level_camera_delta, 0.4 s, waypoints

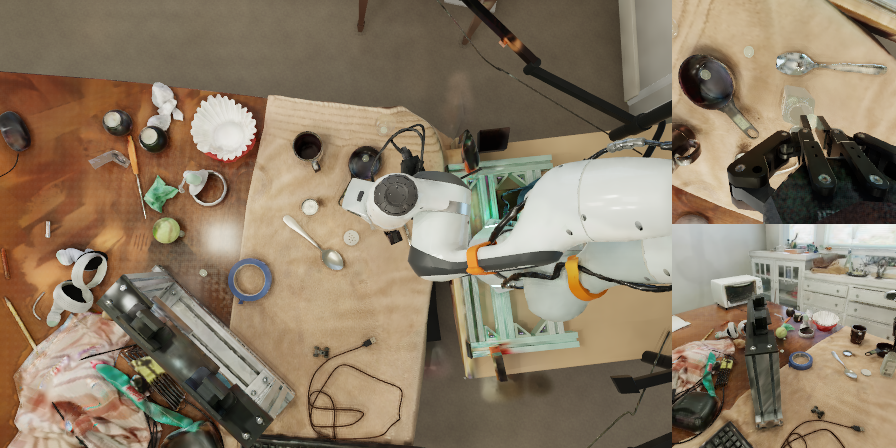R 100 1117 103, 3 100 -2, 40 -3 -92, 16. Camera 1252, -1 100 8, 100 1 0

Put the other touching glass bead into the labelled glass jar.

R496515506502502503485
